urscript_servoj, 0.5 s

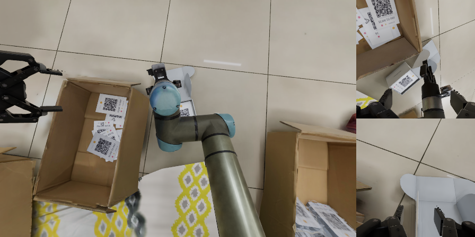R joints 95 -54 86 -151 -85 -188, 781 21 130, 48 13 -87, 26 -97 0, 50. L joints 95 -73 73 -102 -127 118, 658 245 385, 22 -58 -78, 85 -28 45, 87. Camera 548 -55 711, 14 1 -99, 2 -100 -1
servoj([1.6646, -0.9420, 1.4940, -2.6404, -1.4862, -3.2774]) # right
rq_move(110) # right
servoj([1.6606, -1.2701, 1.2820, -1.7887, -2.2177, 2.0545]) # left
rq_move(1) # left

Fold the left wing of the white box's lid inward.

servoj([1.6645, -0.9511, 1.4837, -2.6217, -1.4862, -3.2775]) # right
rq_move(109) # right
